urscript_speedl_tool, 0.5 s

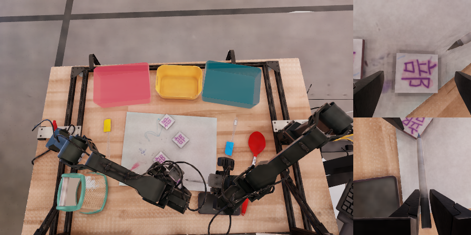R 118 881 46, -48 87 8, 16 0 99, 8. L -26 924 61, 26 93 26, 73 -1 -68, 71. Camera 972, -2 94 33, 100 2 0

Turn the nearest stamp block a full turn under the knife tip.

speedl(in_tool([0.014, 0.000, 0.029, 0.00, 0.00, 0.00]), a=5) # right
rq_move(255) # right
speedl(in_tool([-0.018, 0.000, 0.044, 0.00, 0.00, 0.01]), a=5) # left
rq_move(55) # left
